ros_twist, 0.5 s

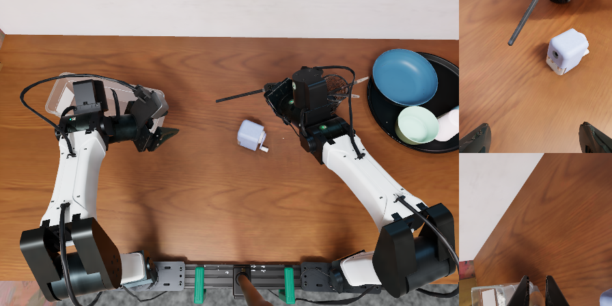R 442 -58 208, 73 40 -55, -31 -53 -79, 9. L 349 187 201, 38 -73 -57, -86 -51 7, 56. Camera 32 43 895, 33 0 -94, 1 -100 1

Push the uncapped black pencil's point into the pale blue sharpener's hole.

right_twist: {linear: {x: -0.041, y: 0.098, z: -0.111}, angular: {x: 0.76, y: 0.10, z: -0.03}}
right_gripper: {position: 0.000}
left_twist: {linear: {x: 0.066, y: -0.106, z: -0.003}, angular: {x: 0.23, y: 0.15, z: -0.71}}
left_gripper: {position: 0.045}
